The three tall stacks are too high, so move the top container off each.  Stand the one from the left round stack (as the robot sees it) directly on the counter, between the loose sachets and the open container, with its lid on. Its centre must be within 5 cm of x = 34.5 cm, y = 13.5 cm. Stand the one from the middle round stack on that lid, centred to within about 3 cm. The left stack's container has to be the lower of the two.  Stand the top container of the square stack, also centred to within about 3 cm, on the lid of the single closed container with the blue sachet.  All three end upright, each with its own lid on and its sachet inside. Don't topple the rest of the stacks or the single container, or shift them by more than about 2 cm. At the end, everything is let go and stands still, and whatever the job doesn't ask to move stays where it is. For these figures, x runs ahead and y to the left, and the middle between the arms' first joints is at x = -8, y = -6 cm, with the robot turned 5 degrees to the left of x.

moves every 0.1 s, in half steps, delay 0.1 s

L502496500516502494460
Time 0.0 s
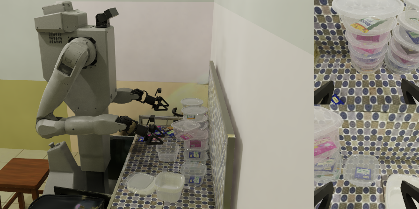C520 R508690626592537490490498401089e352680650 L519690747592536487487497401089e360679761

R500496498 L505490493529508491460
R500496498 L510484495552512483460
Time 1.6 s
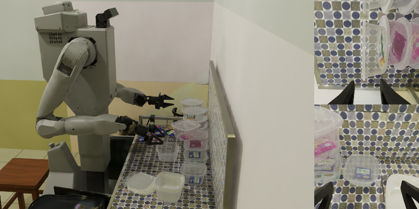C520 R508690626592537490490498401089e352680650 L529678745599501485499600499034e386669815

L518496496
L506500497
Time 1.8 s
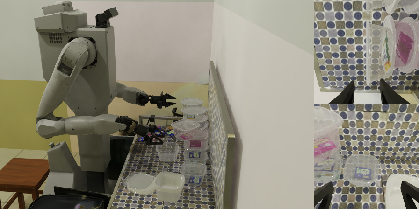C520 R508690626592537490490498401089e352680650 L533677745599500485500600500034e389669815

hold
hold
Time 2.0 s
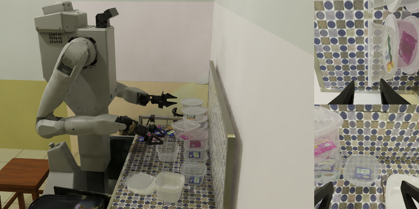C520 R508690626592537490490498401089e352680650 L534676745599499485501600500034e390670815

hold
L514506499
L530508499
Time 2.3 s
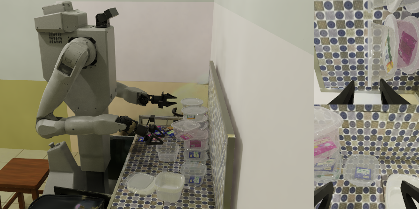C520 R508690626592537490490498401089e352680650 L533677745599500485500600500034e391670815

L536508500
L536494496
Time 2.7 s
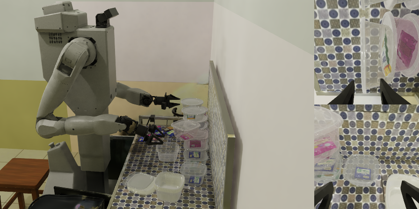C520 R508690626592537490490498401089e352680650 L540678745599499486501600501034e395672813

L514502497
L510502497
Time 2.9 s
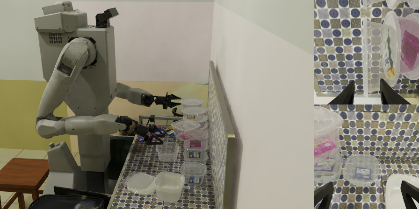C520 R508690626592537490490498401089e352680650 L541678745599500486501600501034e396672812

L506500497498500500467
L504500498498500500467
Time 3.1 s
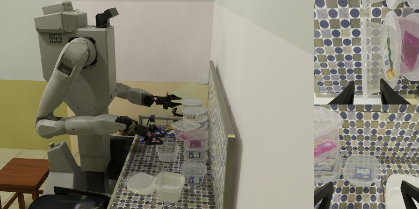C520 R508690626592537490490498401089e352680650 L542678745599500486501600501026e396672812

L502500498500500500482
hold
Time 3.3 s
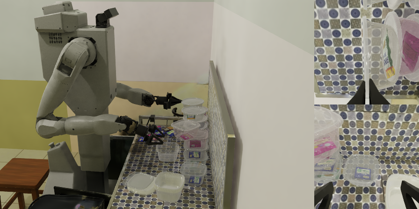C520 R508690626592537490490498401089e352680650 L542678745599499486501600501005e396673812

hold
hold
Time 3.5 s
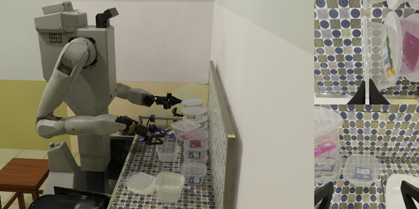C520 R508690626592537490490498401089e352680650 L542678745599499486501600501005e397673812

L500492498
L500482500
L500468498
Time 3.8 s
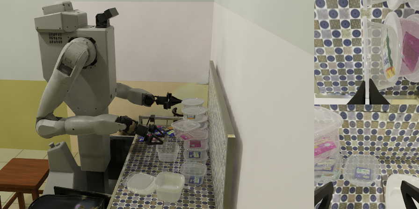C520 R508690626592537490490498401089e352680650 L542678744599501486499600501005e397672812

L500454498
L500462498
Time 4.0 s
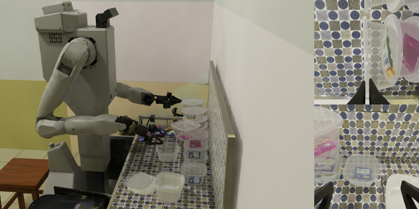C520 R508690626592537490490498401089e352680650 L541675743599502485498600500005e397672813

L502478502
L502492502
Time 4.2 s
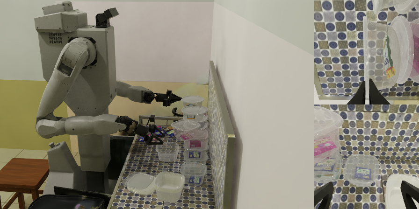C520 R508690626592537490490498401089e352680650 L541673743599501485499600500005e398672813

L500496502
L500494502
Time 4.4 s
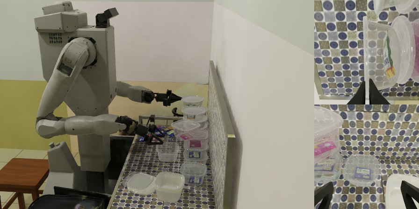C520 R508690626592537490490498401089e352680650 L541672744599501485499600500005e398672813

L500494502
L500496502
hold
L500496502
L500496502
L500496502
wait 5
L477500494
L457500488
L436500480498500502497
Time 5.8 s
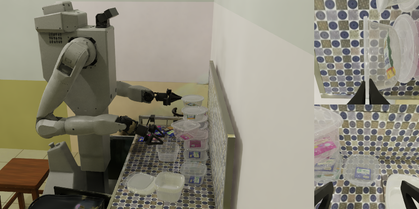C520 R508690626592537490490498401089e352680650 L540671744599499486501600500005e397671814

L424510480
L421508478500498504497
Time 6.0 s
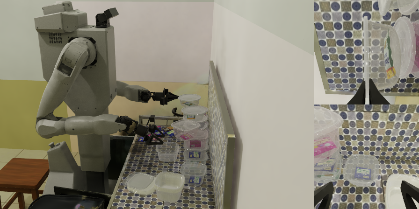C520 R508690626592537490490498401089e352680650 L532671742599500487500600499005e391670815

L450504487
L452502487
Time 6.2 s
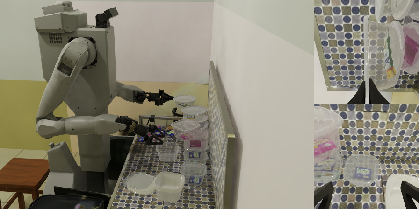C520 R508690626592537490490498401089e352680650 L527671740599501487499600500005e388669815

L440502484e444494488
L426496482500498500497e428492481
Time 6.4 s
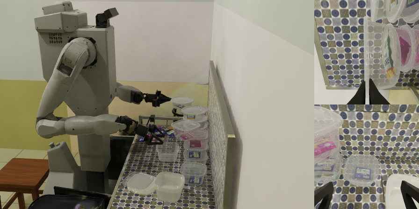C520 R508690626592537490490498401089e352680650 L521670739599500488500600501005e382668815

L446508485
L448516481499500506497
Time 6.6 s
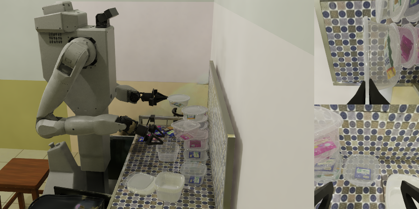C520 R508690626592537490490498401089e352680650 L514672737599502488498600500005e377667814

L440510484
L430504485500498502497e423486472
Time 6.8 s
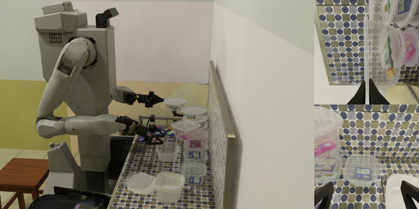C520 R508690626592537490490498401089e352680650 L511672736599502488498600500005e374666813

L451510489e432494463
L459540488497498506497
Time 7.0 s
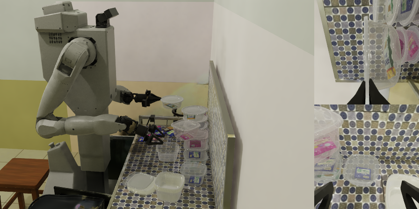C520 R508690626592537490490498401089e352680650 L505671736599501489499600502005e368665812

L461554488
L459558490500498502497
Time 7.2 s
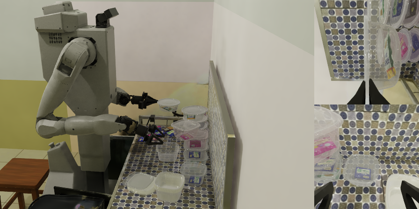C520 R508690626592537490490498401089e352680650 L501675734599503489497600500005e363664808

L471570493e457502458
L483580494501498506497e465510449
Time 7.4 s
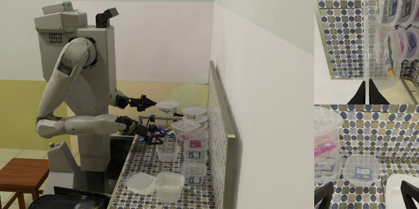C520 R508690626592537490490498401089e352680650 L498682734599502490498600501005e359664805

L491584495499496506497
L496548498
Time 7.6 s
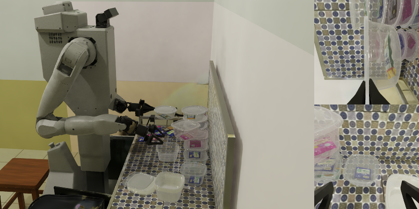C520 R508690626592537490490498401089e352680650 L496691733599505491495600501005e356665801

L500546498
L502556496
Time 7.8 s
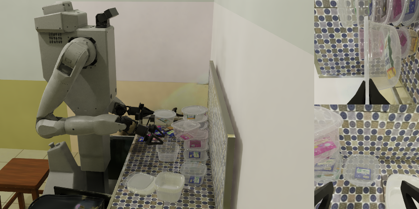C520 R508690626592537490490498401089e352680650 L496694733600504492496600500005e355666799

L502580498500498504497
L500554498
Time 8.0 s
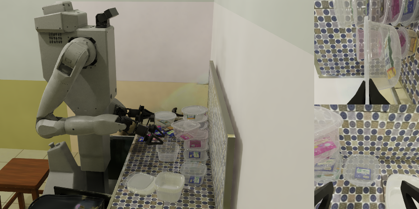C520 R508690626592537490490498401089e352680650 L496700734600505492496600501005e356666798

L502546496
L503554494
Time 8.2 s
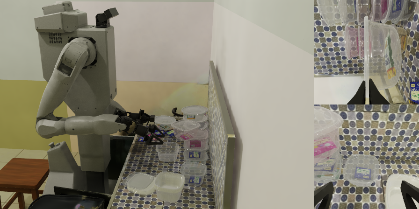C520 R508690626592537490490498401089e352680650 L496705734600505493495600501005e356668795

L502580498500498502497
L500554498
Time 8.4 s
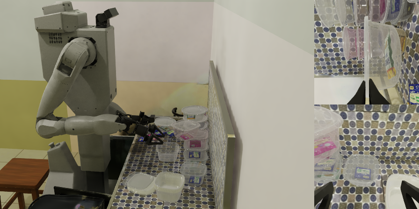C520 R508690626592537490490498401089e352680650 L496711734600505493495600502005e357669794

L499548494498498502497
L503554494
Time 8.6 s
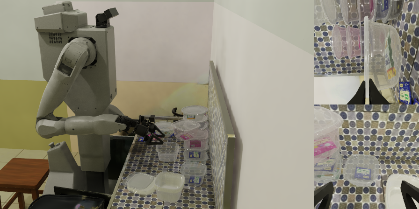C520 R508690626592537490490498401089e352680650 L496717735600506494494600501005e357670791

L504572496500498504497
L502552496
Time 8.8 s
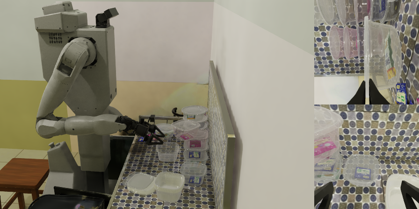C520 R508690626592537490490498401089e352680650 L496723735600506495494600502005e358672789

L501536494
L501530494
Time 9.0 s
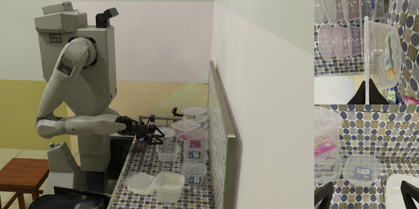C520 R508690626592537490490498401089e352680650 L496728735600507495493600502005e359673787

L502536496
L502532496
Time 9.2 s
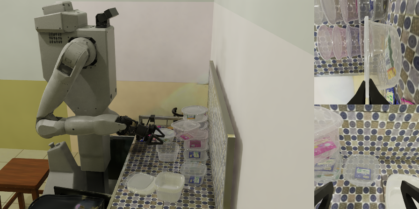C520 R508690626592537490490498401089e352680650 L496732735600507495493600502005e360674786

L501518494
L501512494
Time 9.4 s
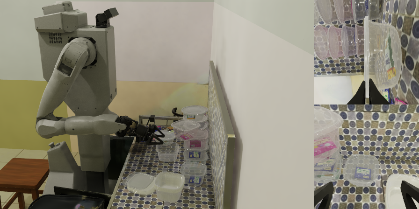C520 R508690626592537490490498401089e352680650 L496734735600508495492600502005e361674785

L501512494
L501516494
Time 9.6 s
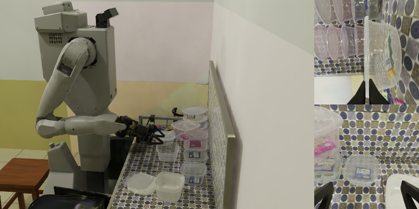C520 R508690626592537490490498401089e352680650 L496735735600507495493600502005e361675784

L502518496
L501512494
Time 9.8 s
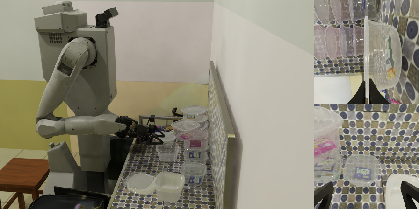C520 R508690626592537490490498401089e352680650 L496736735600507495493600502005e361675784

L501510494
L499510494
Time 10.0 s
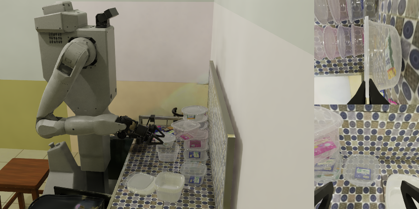C520 R508690626592537490490498401089e352680650 L496737735600507495493600502005e362675783

L499506494498500500540
L500504496498500500540
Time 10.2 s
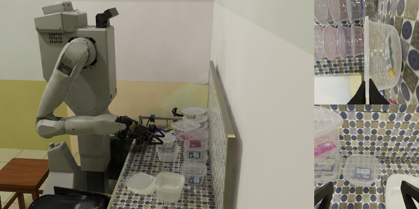C520 R508690626592537490490498401089e352680650 L496738735600507495493600502013e362676783

L502502496498500500533
L500504496500500502513
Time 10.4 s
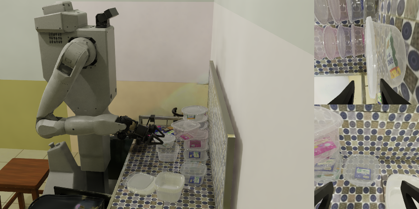C520 R508690626592537490490498401089e352680650 L496738735600506495494600502039e362676783

L500504496
L500502496
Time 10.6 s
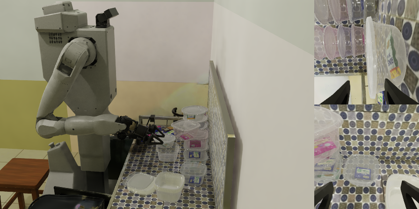C520 R508690626592537490490498401089e352680650 L496738735600506495494600502046e362676783

L499504494
L500504496
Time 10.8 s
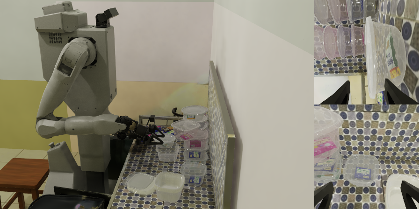C520 R508690626592537490490498401089e352680650 L496738734600507495493600502046e362676783

L500502496
hold
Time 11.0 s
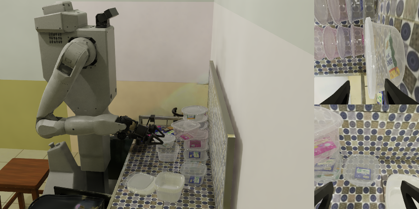C520 R508690626592537490490498401089e352680650 L496738734600507495493600501046e362676783

hold
hold
hold
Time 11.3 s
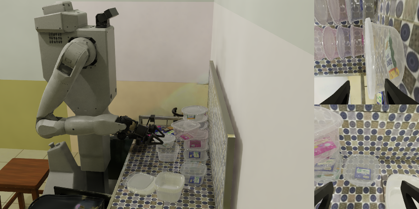C520 R508690626592537490490498401089e352680650 L496738734600507495493600501046e362676782

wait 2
L494502501
L486504501
L472504503
L462502502
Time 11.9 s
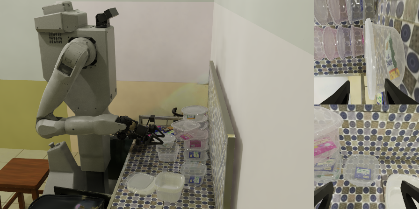C520 R508690626592537490490498401089e352680650 L496738734600507495493600501046e362676782

L456492503500500500489
L460478502500500500489
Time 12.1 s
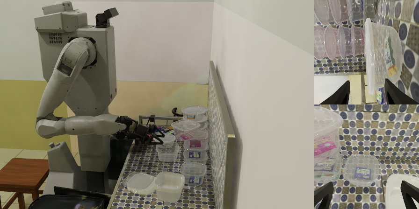C520 R508690626592537490490498401089e352680650 L492738734600507495493600501043e360675783

L474448501500502500494
L484428502500506498500
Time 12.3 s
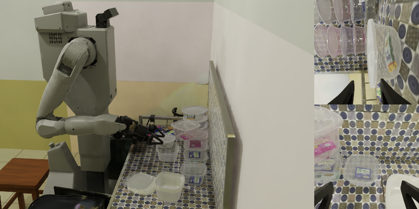C520 R508690626592537490490498401089e352680650 L488734733600508495492600500034e356672785

L508410497500512496500
L525406491500514496500
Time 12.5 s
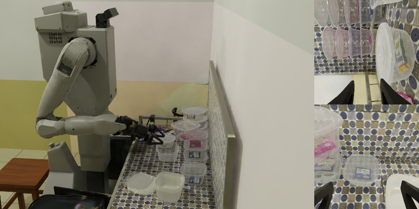C520 R508690626592537490490498401089e352680650 L488726732599507491493600499034e354669789

L546406479501516494500
L563410469501516494500
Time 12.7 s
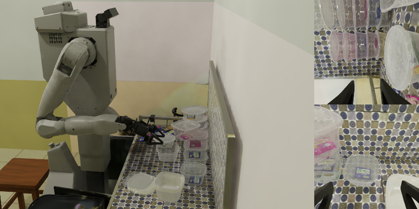C520 R508690626592537490490498401089e352680650 L491717731599507487493600501034e356669794

L573414466499516494500
L573412464499518492500
